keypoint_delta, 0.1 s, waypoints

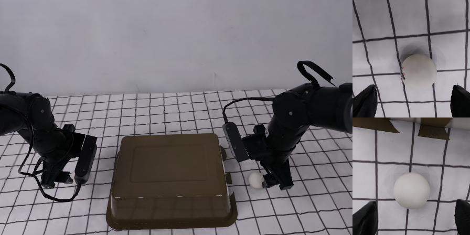R 175 480 283, -2 100 9, -17 -10 98, 63. L -270 480 300, -4 99 13, -7 13 -99, 62. Camera 551, -3 73 69, 100 4 0

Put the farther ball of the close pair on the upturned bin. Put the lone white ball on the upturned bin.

R501500499503499491502502500 L500498499501499492501501502
